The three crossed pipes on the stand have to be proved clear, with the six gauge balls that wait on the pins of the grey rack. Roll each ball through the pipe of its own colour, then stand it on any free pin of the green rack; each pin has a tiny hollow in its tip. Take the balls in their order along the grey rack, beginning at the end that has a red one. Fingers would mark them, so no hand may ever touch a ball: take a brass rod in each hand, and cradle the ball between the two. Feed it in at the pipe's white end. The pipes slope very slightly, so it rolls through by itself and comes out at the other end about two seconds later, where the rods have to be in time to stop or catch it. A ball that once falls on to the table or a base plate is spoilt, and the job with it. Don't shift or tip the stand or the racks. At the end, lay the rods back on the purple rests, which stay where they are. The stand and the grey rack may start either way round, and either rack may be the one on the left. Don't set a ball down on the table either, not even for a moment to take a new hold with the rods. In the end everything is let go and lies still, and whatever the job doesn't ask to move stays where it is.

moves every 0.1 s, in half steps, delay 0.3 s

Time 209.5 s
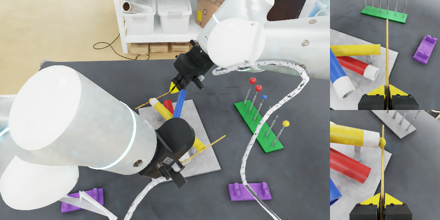C548 R507632389445583493446470579003e610539297 L510624316540587528556500417003e391508264

L498522501
L498516501
L500514503
L500512503
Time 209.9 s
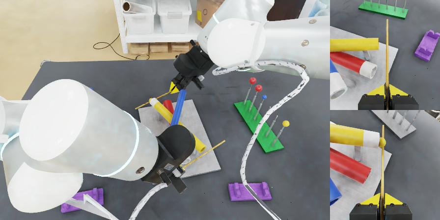C548 R507632389445583493446470579003e610539297 L510628316540587528556500417003e394509267

L497512502
L495510504
L497510505
L498506504
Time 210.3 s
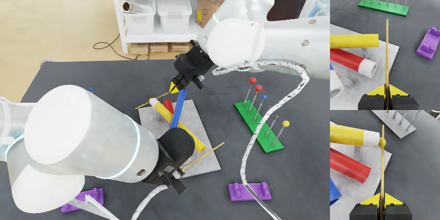C548 R507632389445583493446470579003e610539297 L510631316540587528556500417003e395510269

hold
hold
hold
hold
